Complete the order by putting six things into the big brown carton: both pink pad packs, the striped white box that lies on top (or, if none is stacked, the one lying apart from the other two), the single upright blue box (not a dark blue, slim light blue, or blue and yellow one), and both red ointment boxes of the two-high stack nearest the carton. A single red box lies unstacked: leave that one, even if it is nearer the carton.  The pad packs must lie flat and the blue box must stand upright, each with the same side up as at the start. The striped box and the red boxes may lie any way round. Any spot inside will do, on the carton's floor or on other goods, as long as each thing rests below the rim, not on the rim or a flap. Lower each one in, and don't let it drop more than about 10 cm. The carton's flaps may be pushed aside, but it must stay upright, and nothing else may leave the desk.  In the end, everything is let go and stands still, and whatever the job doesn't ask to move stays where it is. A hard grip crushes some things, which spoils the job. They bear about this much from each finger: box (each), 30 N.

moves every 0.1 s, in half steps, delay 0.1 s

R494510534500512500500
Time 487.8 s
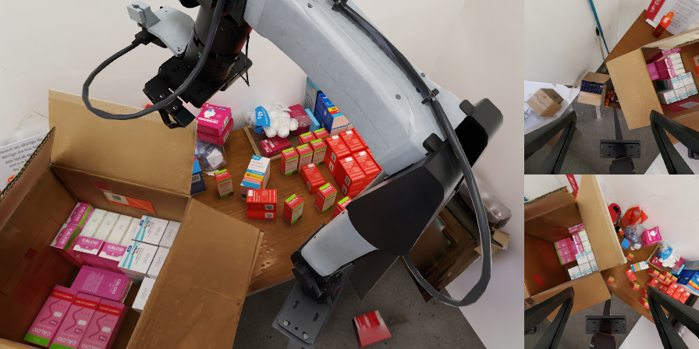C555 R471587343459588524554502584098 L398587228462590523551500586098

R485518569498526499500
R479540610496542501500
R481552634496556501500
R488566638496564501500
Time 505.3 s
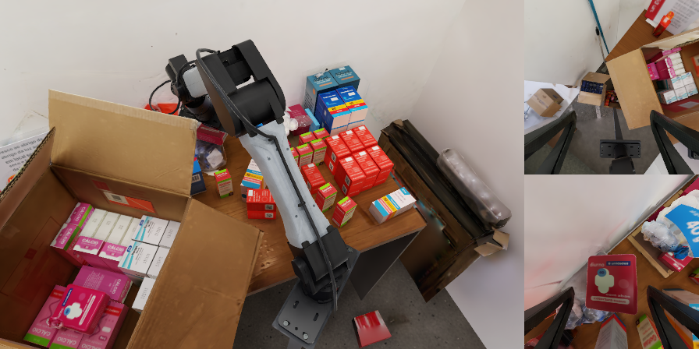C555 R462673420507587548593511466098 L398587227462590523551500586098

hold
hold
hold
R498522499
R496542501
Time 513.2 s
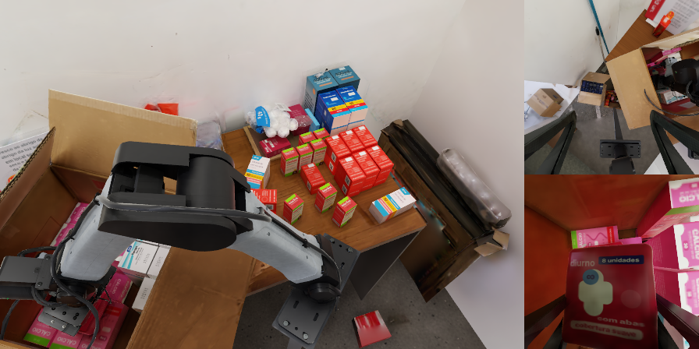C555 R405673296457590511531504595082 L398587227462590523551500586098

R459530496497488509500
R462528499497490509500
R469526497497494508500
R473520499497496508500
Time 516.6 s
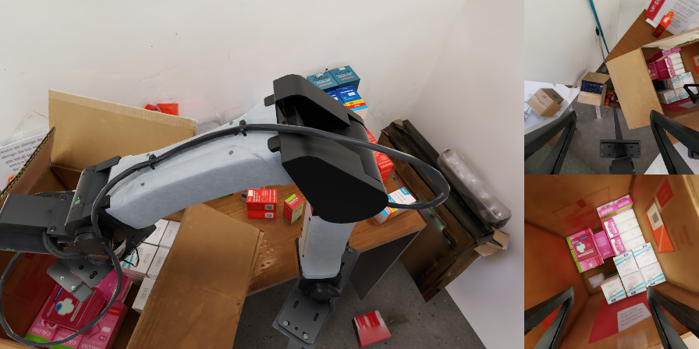C555 R434633304463590523559504581098 L398587227462590523551500586098

R646474579507554505500
R647490581507552505500
R646500579506550502500
R645510576504546499500
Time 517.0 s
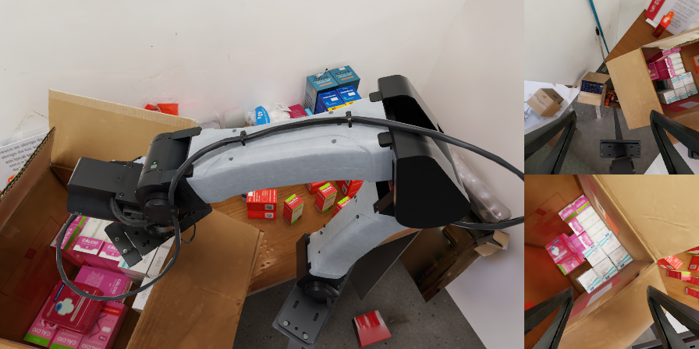C555 R456629316469589532578504563098 L398587227462590523551500586098

R644516572505542498500
R634526576505542498500
R621536582505540498500
R606564588499540491500
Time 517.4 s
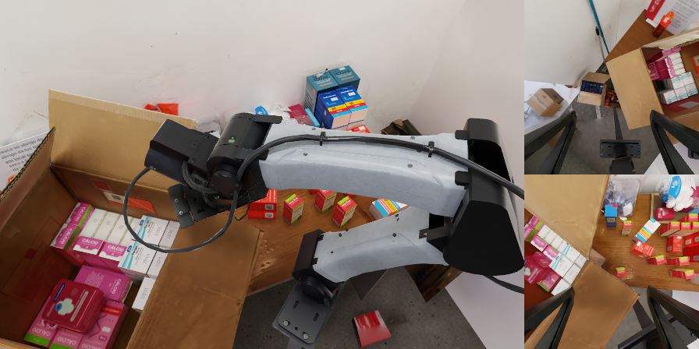C555 R481631333480589542594504535098 L398587227462590523551500586098

R592588587494538487500
R572604584490534486500
R554608579491532488500
R528604587495532492500
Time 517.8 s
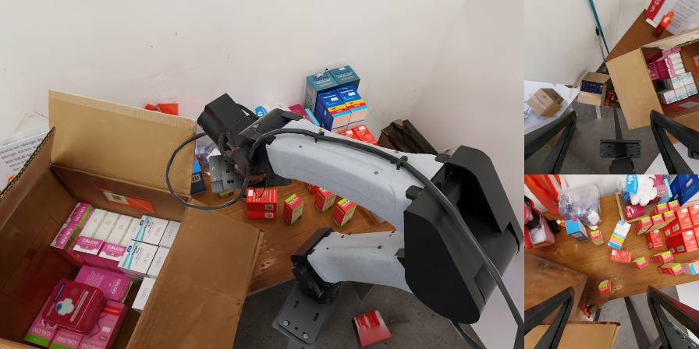C555 R491642350492589545599503512098 L398587227462590523551500586098

R509592593498534495500
R503598591498536495500
R502594594499540497500
R501582596503542497500
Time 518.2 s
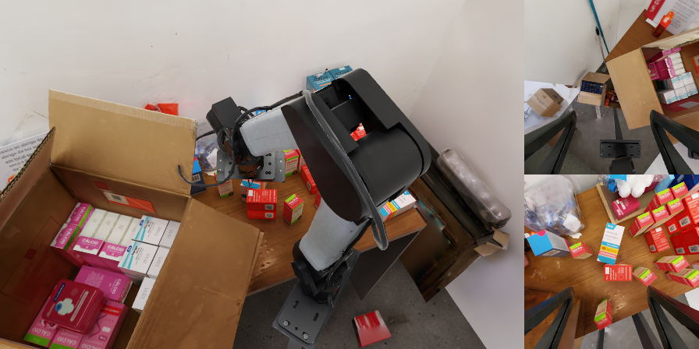C555 R491661366502591542600500495098 L398587227462590523551500586098

R503576592503542497500
R506564572506536496500
R509556557508528496500
R511538534508520496500
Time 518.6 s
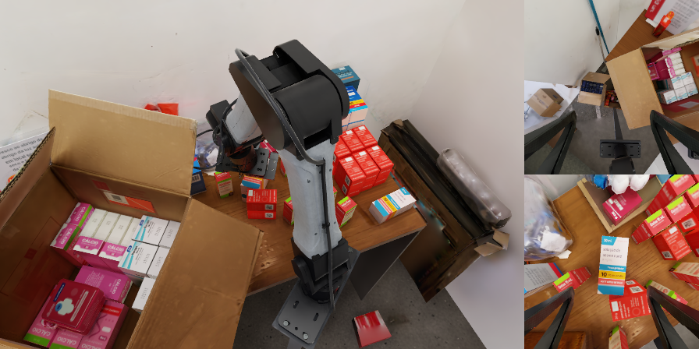C555 R489677380509592539598499479098 L398587227462590523551500586098

R513526522508514496500
R512508513508510496500
R511496510508508496500
R512490509506508496500
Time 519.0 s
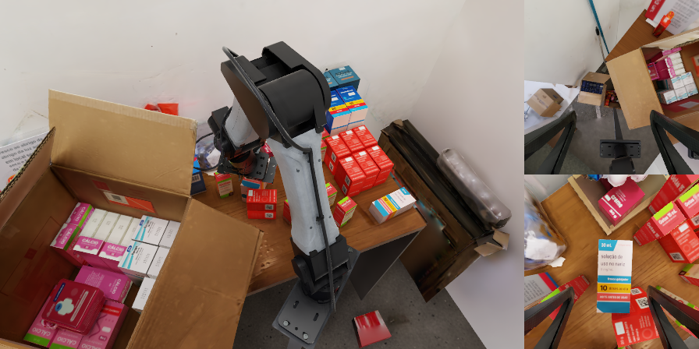C555 R490683382511591539597499475098 L398587227462590523551500586098

R512490509505508498500
R510490508505508498500
R511490506505506498500
R507490505505506498500
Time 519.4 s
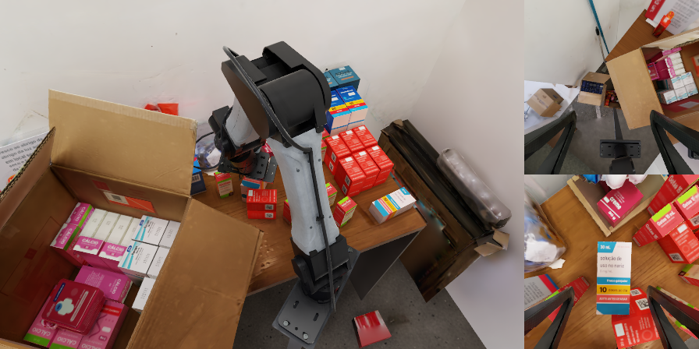C555 R490683383512591540596499473098 L398587227462590523551500586098

R505492504
R503492503
R501494503
R500494500
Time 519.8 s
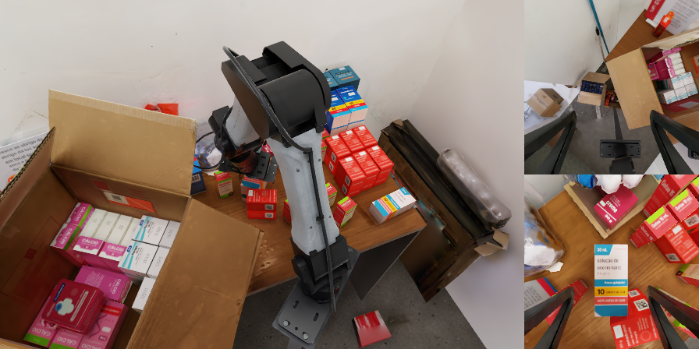C555 R491683383514590541596498471098 L398587227462590523551500586098

R500494500
R498494499
R498494499
R498494499
R498496499
hold
